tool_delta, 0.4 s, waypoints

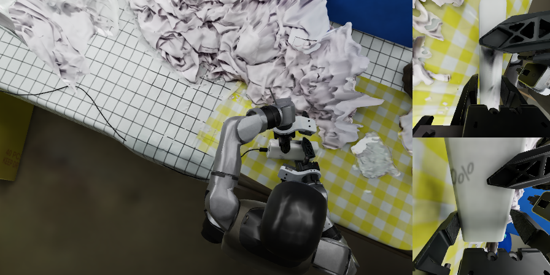R 297 1085 205, -8 41 91, 4 -91 42, 82. L 249 1074 210, 21 88 -43, -5 -43 -90, 32. Camera 1154, 0 98 22, 100 0 0

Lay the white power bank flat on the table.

R442503447508505502501 L501502492500500500468
